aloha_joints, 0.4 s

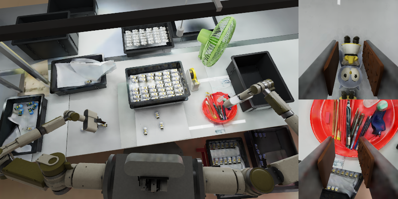R joints -8 18 -96 87 77 0, 448 -506 202, 8 3 -100, 40 -91 0, 27. L joints 37 14 -110 -101 45 59, 323 380 48, -1 -51 -86, -98 -17 11, 27. Camera 40 7 1273, 38 3 -93, 3 -100 -2
[0.652, 0.247, -1.917, -1.755, 0.780, 1.030, 0.32, -0.148, 0.319, -1.667, 1.510, 1.349, 0.000, 0.32]

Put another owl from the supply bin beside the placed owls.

[0.673, 0.262, -1.897, -1.749, 0.759, 1.042, 0.18, -0.148, 0.319, -1.667, 1.510, 1.349, 0.000, 0.33]
